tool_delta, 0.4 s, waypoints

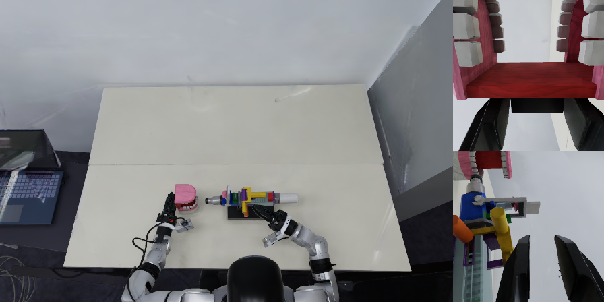R 83 962 287, -86 -14 48, 12 -99 -7, 21. L -198 1036 346, 17 0 99, -2 100 0, 44. Camera 1138, -1 89 45, 100 1 0

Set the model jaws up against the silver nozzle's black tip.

R499500499500500500499 L513514498499501499456
